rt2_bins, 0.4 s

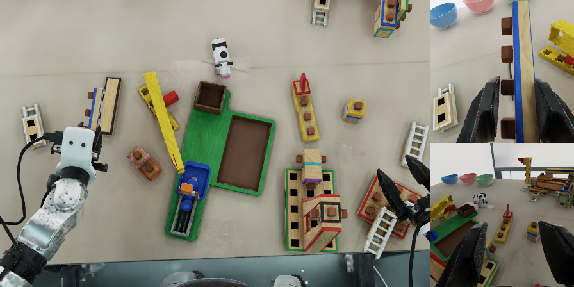R 266 -291 187, 89 44 -10, 42 -90 -12, 52. L 374 229 109, 92 -7 -38, -15 -97 -18, 27. Camera 78 5 928, 31 -1 -95, -2 -100 0

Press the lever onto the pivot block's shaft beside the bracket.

0 133 131 134 140 120 147 89 110 103 147 151 101 83 255
